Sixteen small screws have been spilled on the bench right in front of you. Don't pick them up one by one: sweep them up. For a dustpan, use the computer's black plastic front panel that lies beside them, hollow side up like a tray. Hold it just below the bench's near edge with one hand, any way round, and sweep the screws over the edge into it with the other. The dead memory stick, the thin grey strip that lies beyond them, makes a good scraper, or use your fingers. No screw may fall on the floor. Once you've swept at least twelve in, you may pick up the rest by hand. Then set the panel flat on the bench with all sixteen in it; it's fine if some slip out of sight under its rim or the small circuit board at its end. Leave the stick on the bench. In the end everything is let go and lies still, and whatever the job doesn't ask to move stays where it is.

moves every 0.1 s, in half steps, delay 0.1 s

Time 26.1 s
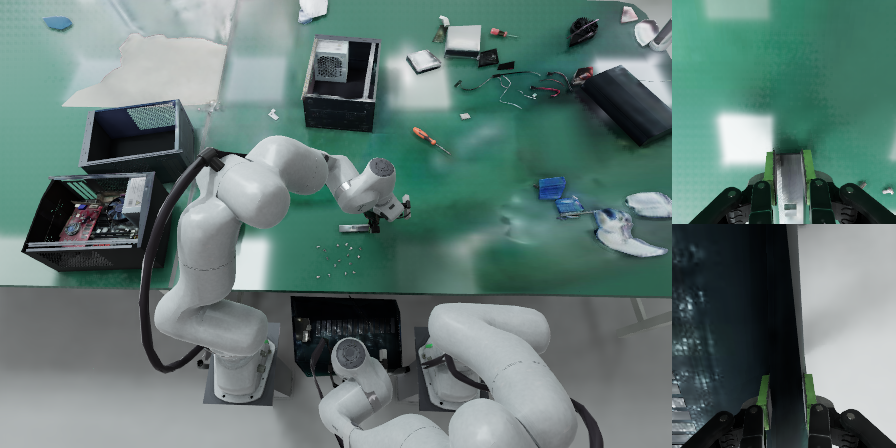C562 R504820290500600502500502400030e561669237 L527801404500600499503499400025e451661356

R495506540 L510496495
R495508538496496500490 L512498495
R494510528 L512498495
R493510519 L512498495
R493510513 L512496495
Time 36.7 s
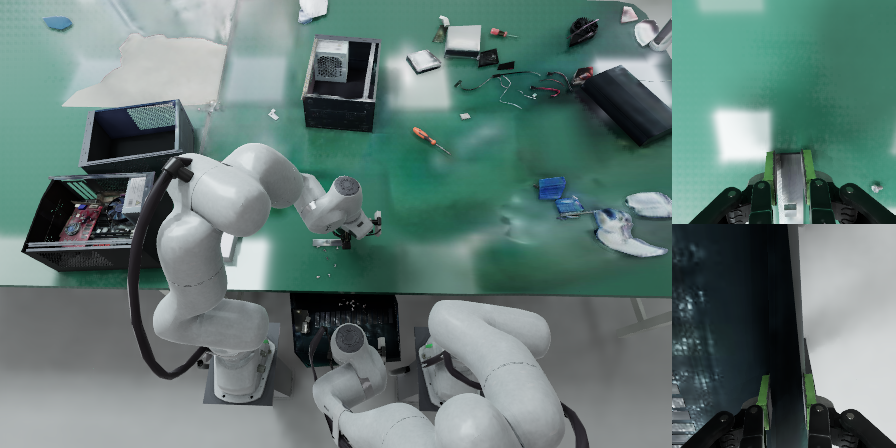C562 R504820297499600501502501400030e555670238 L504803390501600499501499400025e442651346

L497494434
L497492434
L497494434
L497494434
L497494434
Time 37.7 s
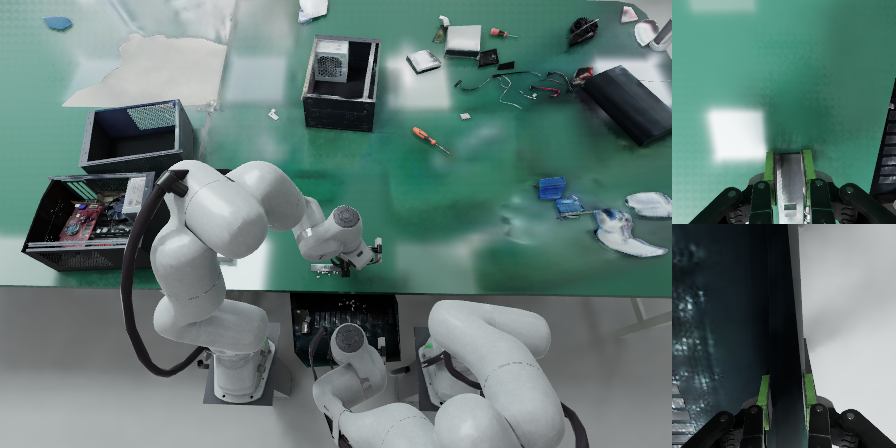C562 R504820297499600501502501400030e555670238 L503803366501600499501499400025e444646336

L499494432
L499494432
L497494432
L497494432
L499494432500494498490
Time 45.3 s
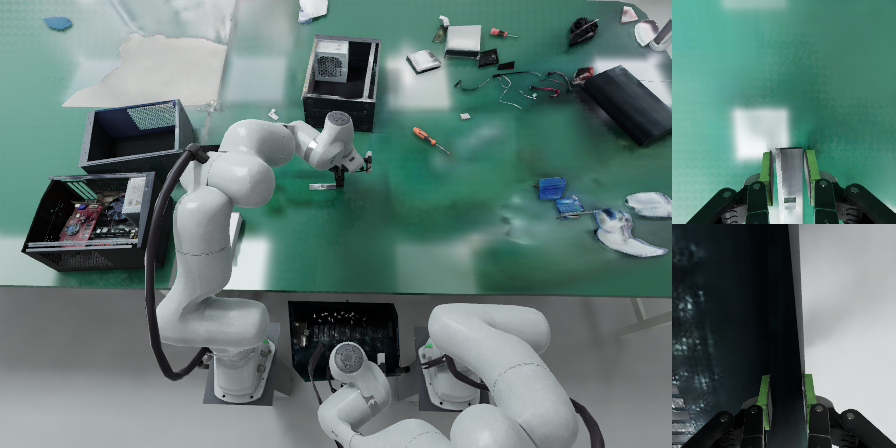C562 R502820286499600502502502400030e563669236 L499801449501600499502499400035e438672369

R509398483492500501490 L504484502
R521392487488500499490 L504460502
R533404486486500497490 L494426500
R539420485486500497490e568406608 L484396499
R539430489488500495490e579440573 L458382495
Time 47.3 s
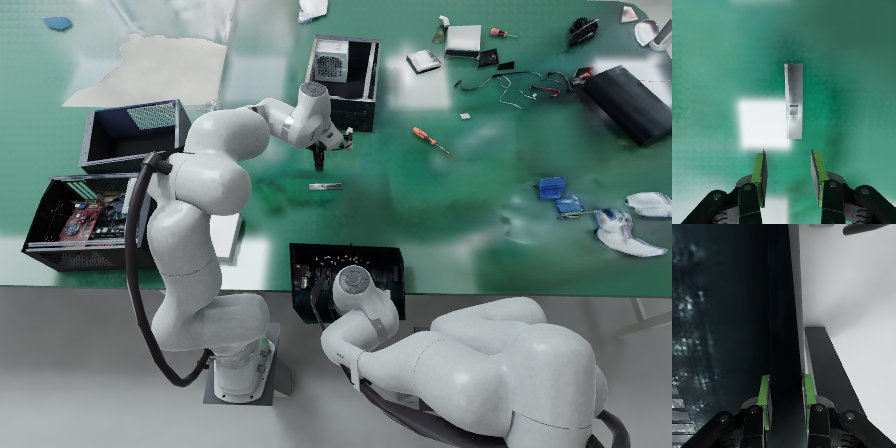C562 R505787325498600502499502400029e570648258 L482773450501600501503501400043e430656355

R504514590492494499490 L500494494
R504516590492494499490
R504516590492494501490
R502516590492494503490
R500516590490494503490
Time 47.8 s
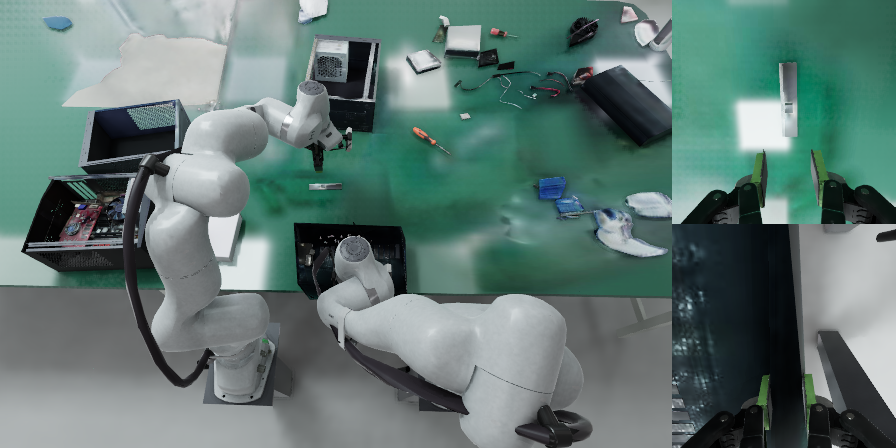C562 R507787343500600503499503400029e559646269 L482772449502600500502500400043e430655354

R500514590490492505490
R496512580490492505490e474482614
R493510579492492507490e482486610
R491508575492494507490
R490506555494494506490
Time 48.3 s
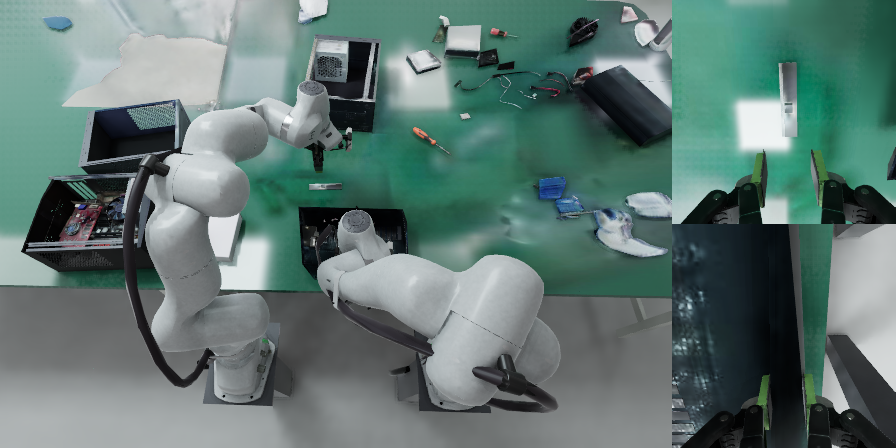C562 R510788360502600501499501400029e551644284 L482772449502600500502500400043e430655354

R487506547495492508490
R485506543495492508490
R485508543495492508490
R485508543497492508490
R485506537497492510490
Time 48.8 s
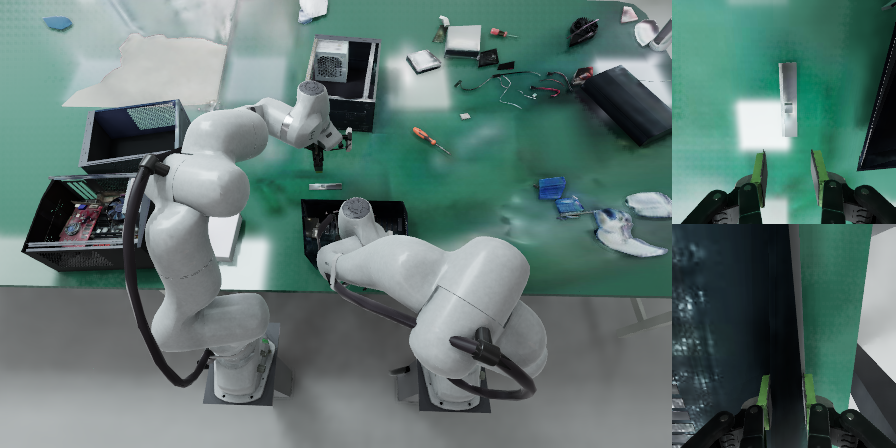C562 R511790368503600500499500400029e547644292 L482772449502600500502500400043e430655354

R482504531497492510490
R482504527497492510490
R480504527497494510490
R480504527499494510490
R480504529499494510490
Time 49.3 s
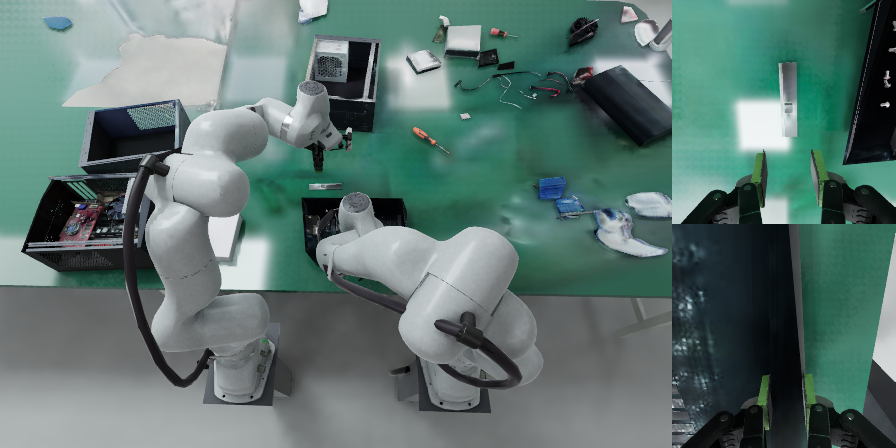C562 R512792372503600498500498400029e545646297 L482772449502600500502500400043e430655354

R482502527499494510490
R482500525501496510490
R481498521501496510490
R481496519503496510490
R481494517503496510490
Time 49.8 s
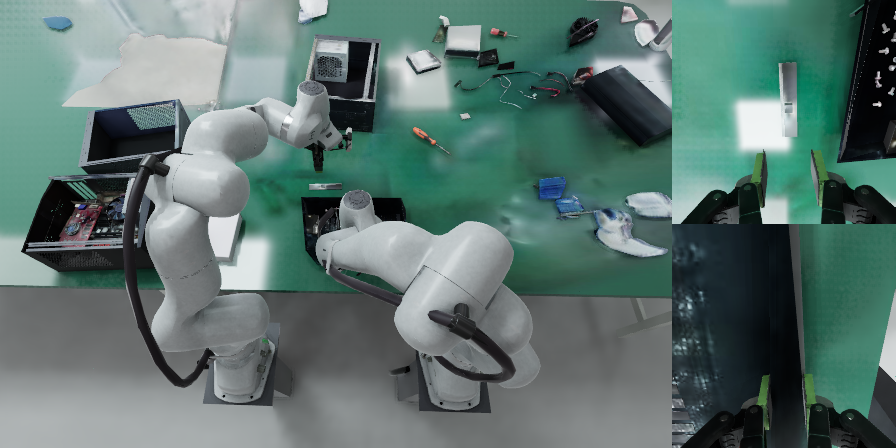C562 R512794373503600497500497400029e544646299 L482772449502600500502500400043e430655354

R483494519503496508490
R483494519503496508490
R485494517503496508490
R491496511
R494498504
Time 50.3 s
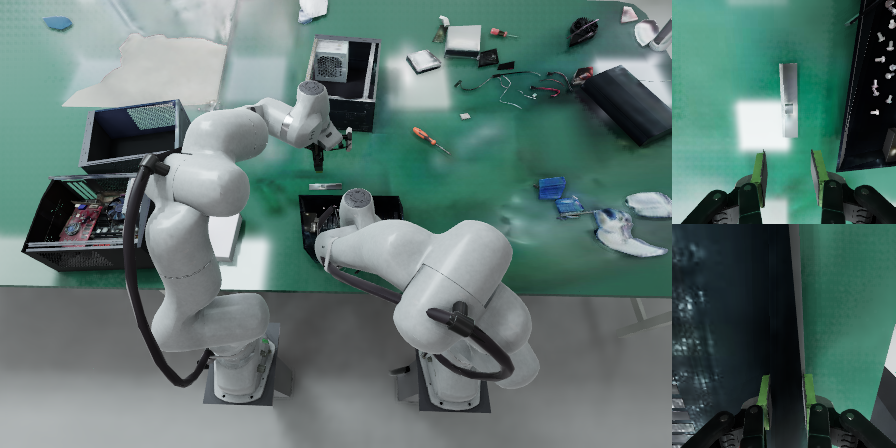C562 R510793375500600498502498400029e543646300 L482772449502600500502500400043e430655354

R496498498
R496498496
R498498496
R498498496
R498498496
R498498496
R498498496
R498498496
R498498496
R498498496
hold
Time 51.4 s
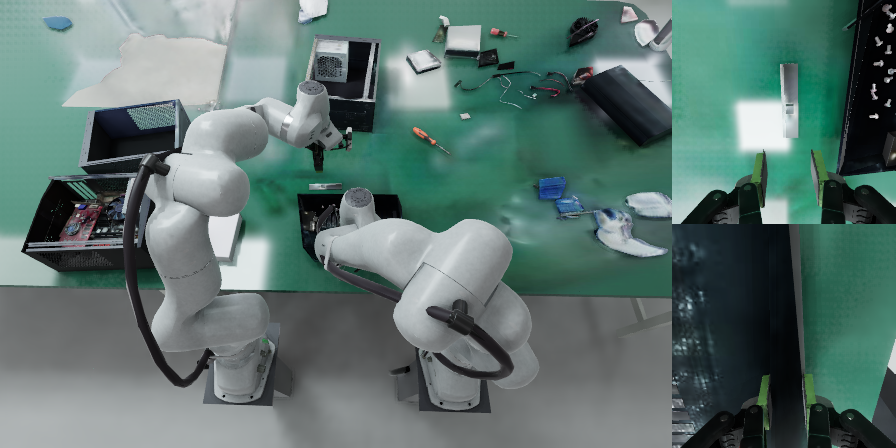C562 R509793376499600499503499400029e543646300 L482772450502600500502500400043e430655355

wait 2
R504502500
R504502500
R506510500
R506516500
R506524500498500498490
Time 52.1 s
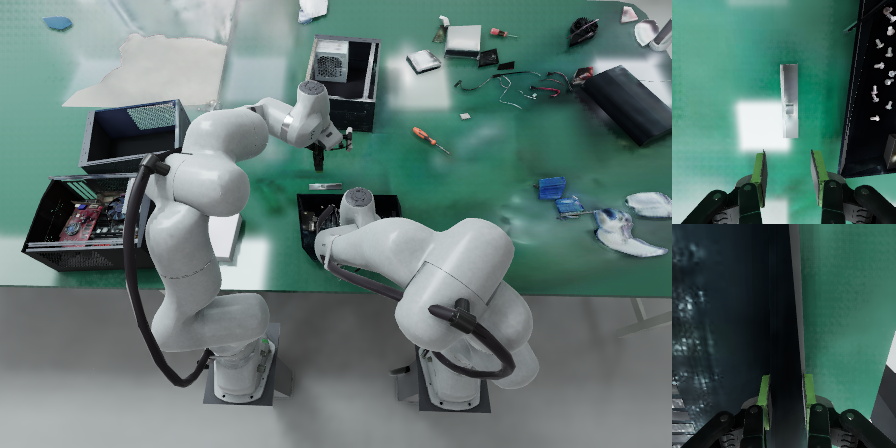C562 R509793375498600498502498400029e544646301 L482772449502600500502500400043e430655354

R506530502
R506532506
R507530512
R507530514
R507532516502498494490
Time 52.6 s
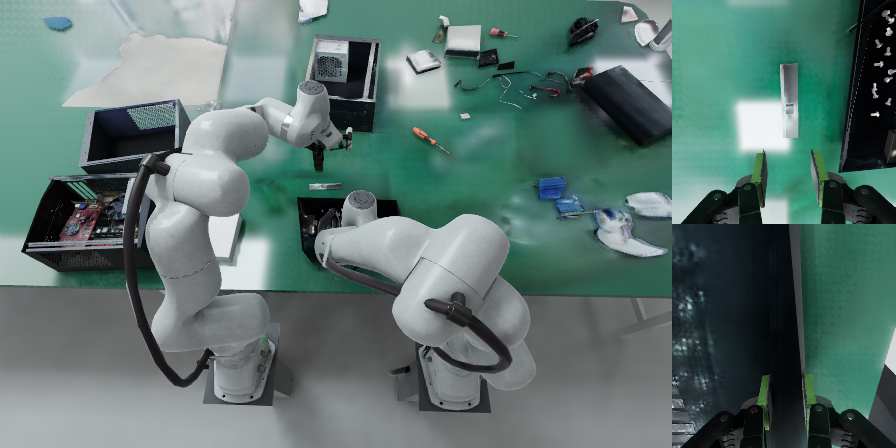C562 R509796373496600496502496400029e543647303 L482772450502600500502500400043e430655355

R507534518501498492490
R507532518501498492490
R507526520503500492490
R505522518503500492490
R503518518503498492490
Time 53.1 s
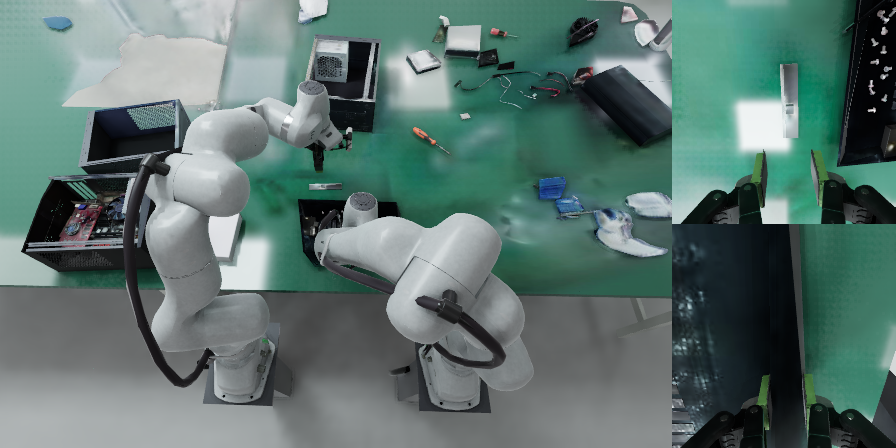C562 R509799373495600496502496400029e541648304 L482772450502600500502500400043e430655355

R503516516504498494490
R503516516504498494490
R505516514502500494490
R507514512502500494490
R507508508
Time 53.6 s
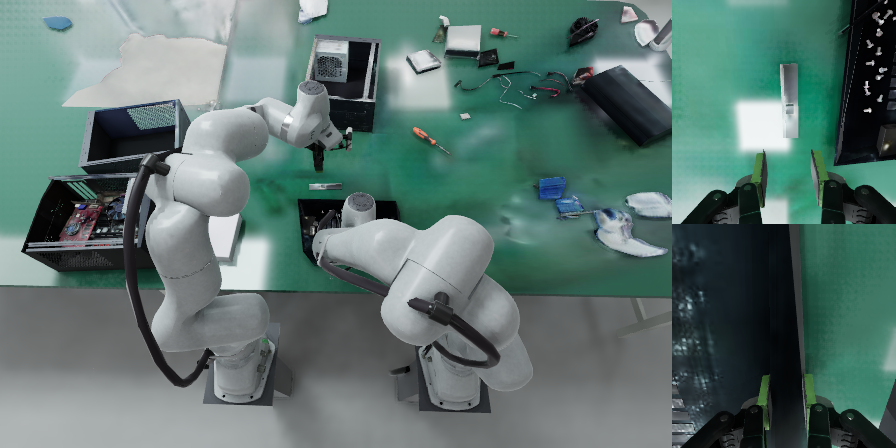C562 R509800375497600497503497400029e538649303 L482772450502600500502500400043e430655355

R502504502
hold
R498496494
R498496494
R498496494
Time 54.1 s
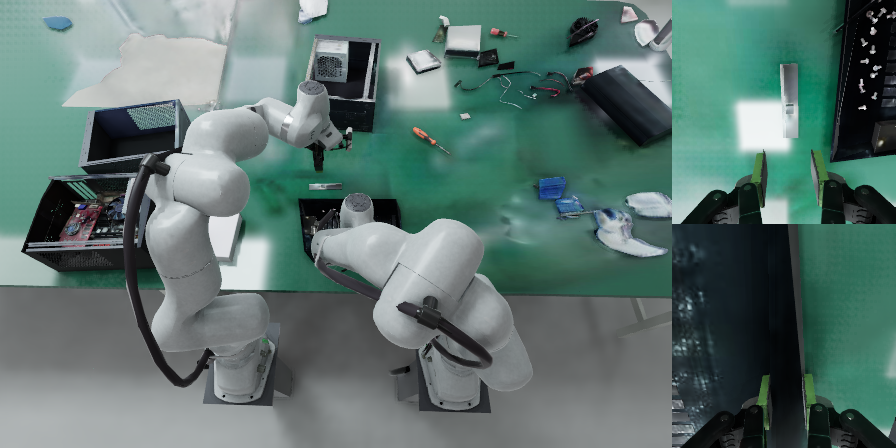C562 R510801376499600498503498400029e535651303 L482772450502600500502500400043e430655355

R498496496
R500496496
R500496496
R500496498
R500496498
R500494498500500502514
R498494498
R498494496498500502510
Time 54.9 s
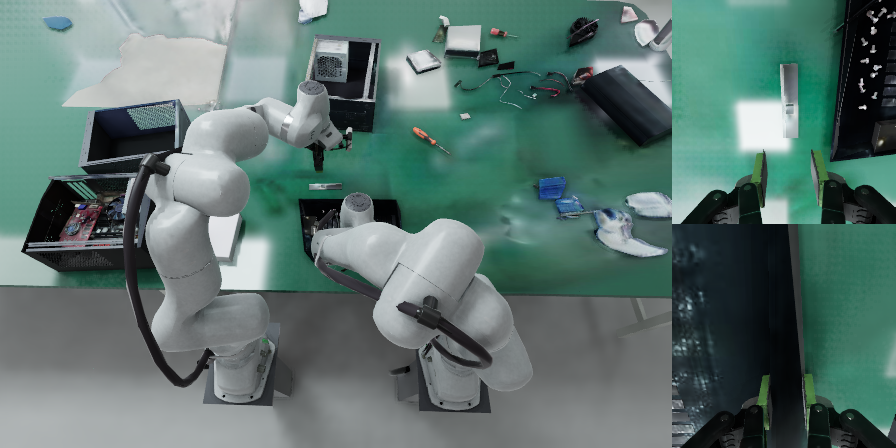C562 R510801376499600497502497400032e535651303 L482772450502600500502500400043e430655355

R498494494
R499496492
R501496492
R505482492500498498505
R508466493500498496505
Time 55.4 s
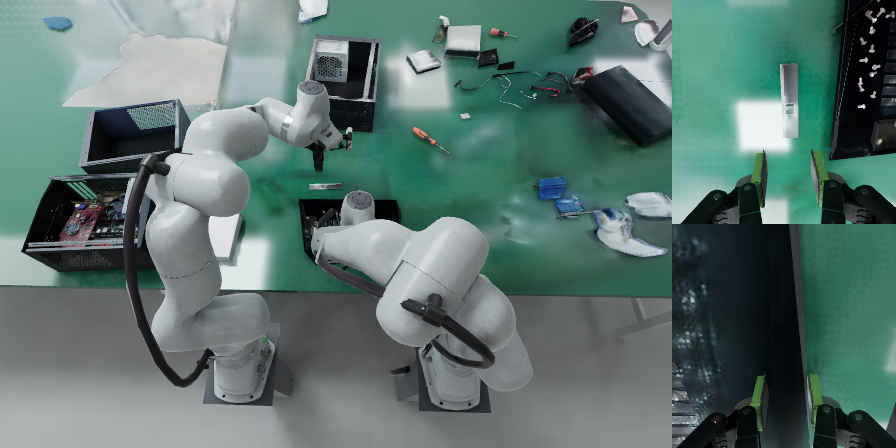C562 R509800377497600497502497400039e538650303 L482772450502600500502500400043e430655355

R507440491500498496506
R507422487
R505412482
R504412478
R502430476e561474458
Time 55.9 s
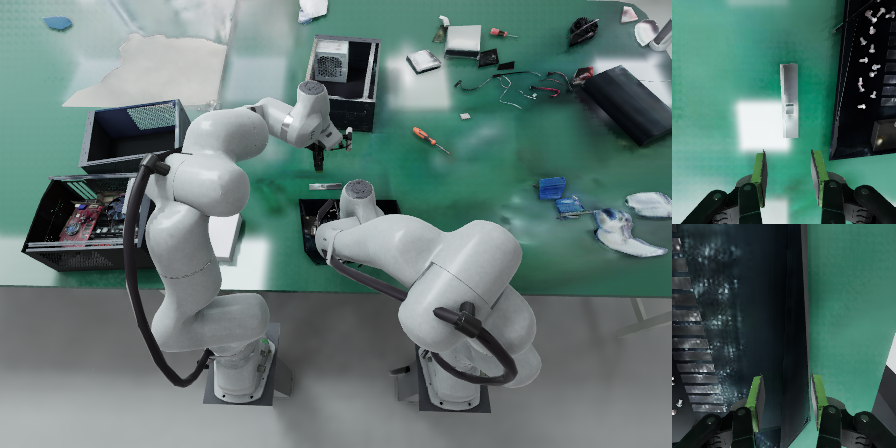C562 R509786378498600498504498400045e547645299 L482772450502600500502500400043e430655355

R503446482e526492448
R507468491502502494500
R508480501505502492500
R511488507507502489500
R513490509509502489500
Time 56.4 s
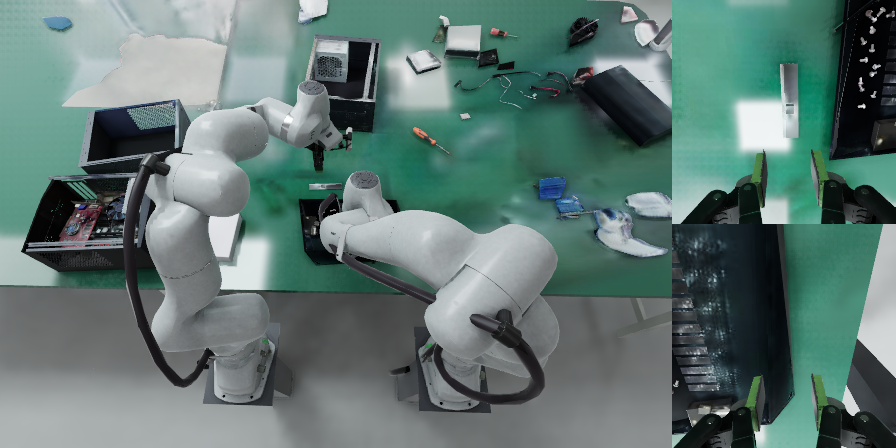C562 R508779374494600493504493400045e555641296 L482772450502600500502500400043e430655355

R513492511509502489500
R513490511509502489500
R513492511509502489500
R513492511509502491500
R511494509507502491500
R508496505504500494500
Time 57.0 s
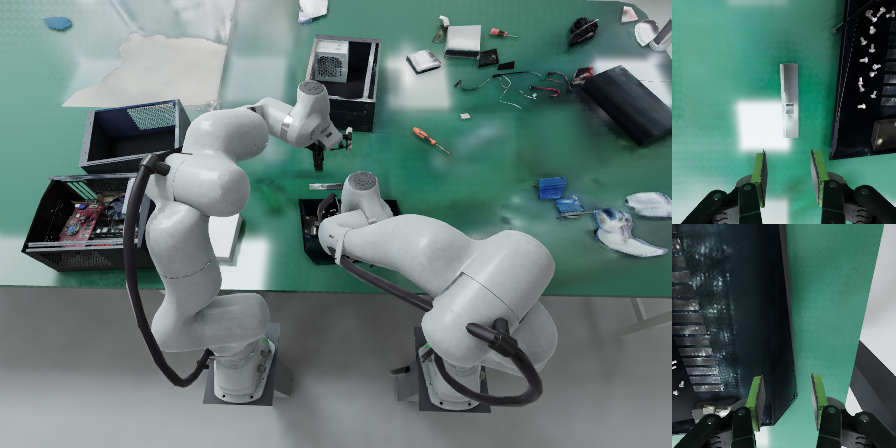C562 R509778375497600496503496400045e554642294 L482772450502600500502500400043e430655355

R506500502
hold
R498504498
R496504498
R496504498
R496504498
R496504498
R496504498
R496504498
R496504498
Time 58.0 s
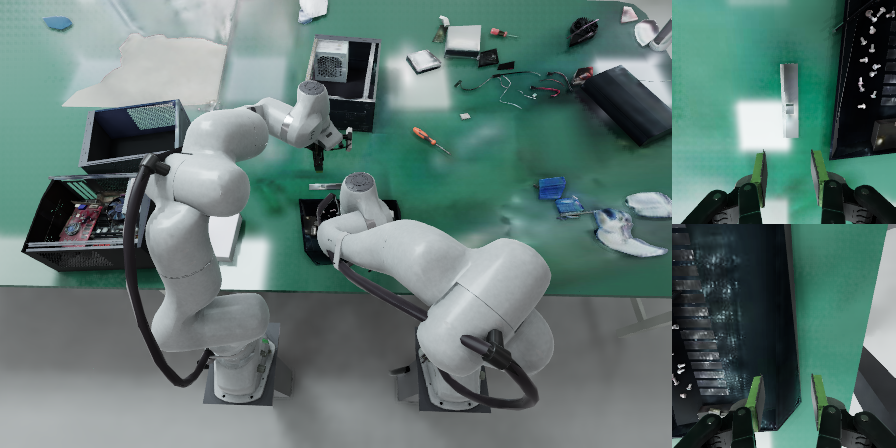C562 R510777376500600498503498400045e552642291 L482772450502600500502500400043e430655355

R494502498
R494502498
R494500500
R496498502
R496498504
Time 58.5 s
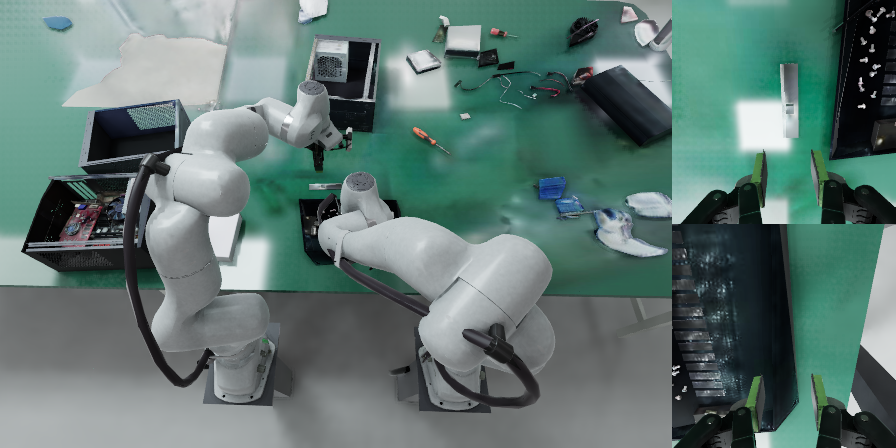C562 R510778375499600496503496400045e553642292 L482772450502600500502500400043e430655355

R496496504
R496496504
R498498504
hold
hold
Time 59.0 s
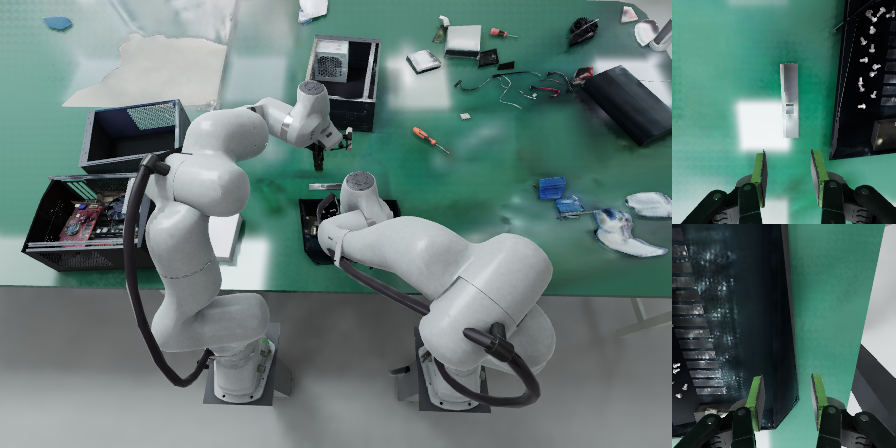C562 R510778375499600496503496400045e553642293 L482772450502600500502500400043e430655355

hold
hold
hold
hold
hold
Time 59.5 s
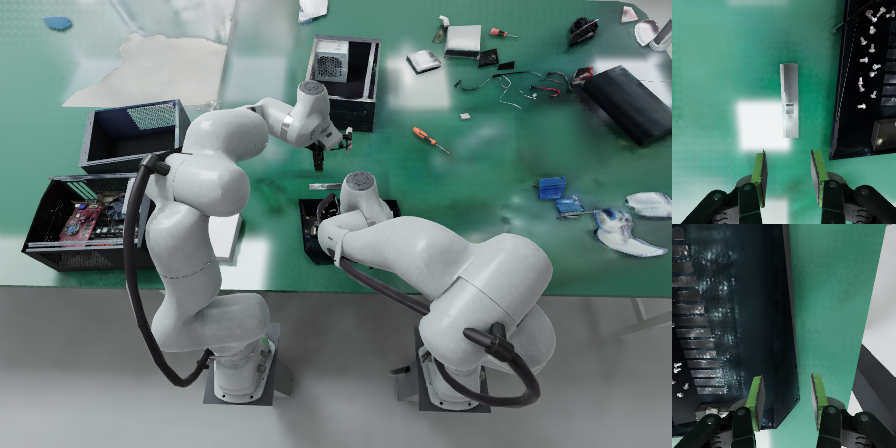C562 R510778376499600496503496400045e553642293 L482772450502600500502500400043e430655355

hold
hold
hold
hold
hold
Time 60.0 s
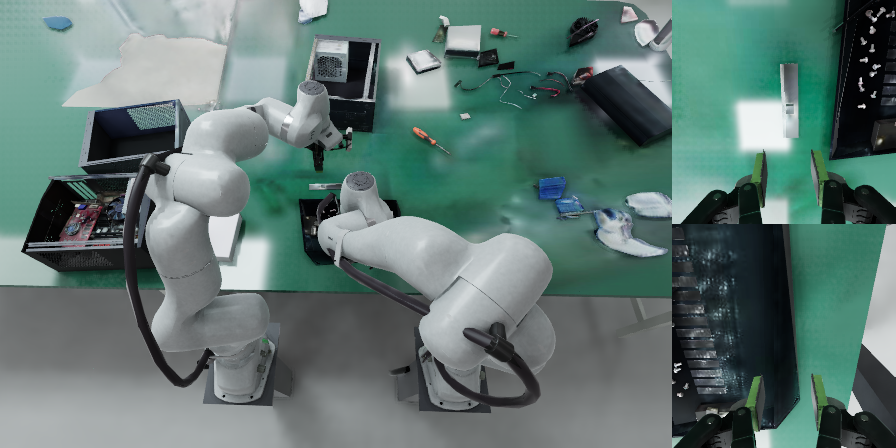C562 R510778376499600496503496400045e553642293 L482772450502600500502500400043e430655355

hold
hold
hold
hold
hold
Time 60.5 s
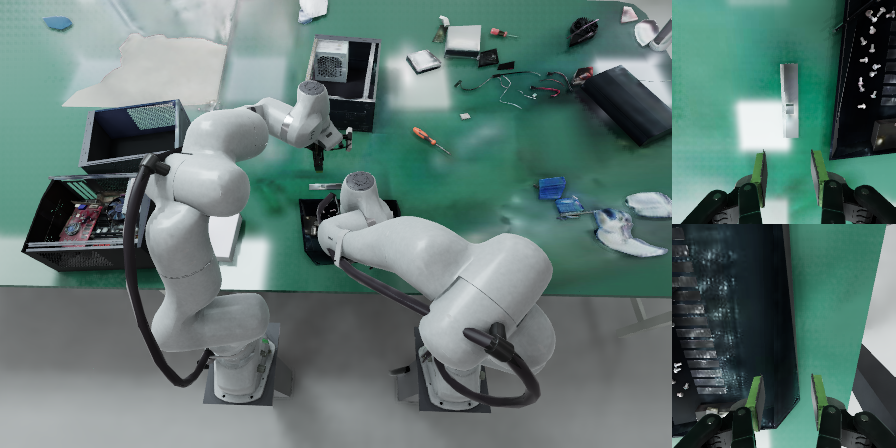C562 R510778376499600496503496400045e553642293 L482772450502600500502500400043e430655355

done
